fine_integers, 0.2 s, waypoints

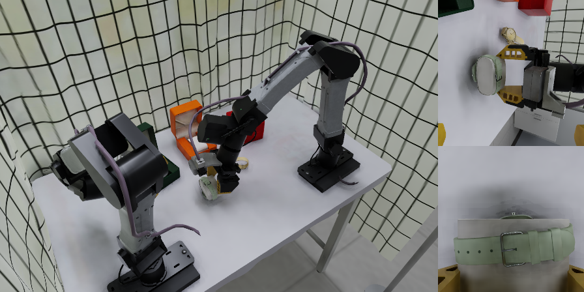R 123 37 45, 4 37 -93, 98 -19 -3, 59. L 157 194 141, 0 -91 -42, 0 -42 91, 93. Camera -374 388 750, 59 -43 -68, -59 -81 0
12269,3743,4484,-22007,-18108,-3884,5949,15692,19402,14132,20026,22,-14,9347

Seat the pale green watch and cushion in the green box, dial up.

14172,4504,11650,-22541,-13819,-2975,4968,16994,18559,17011,19837,487,509,9400
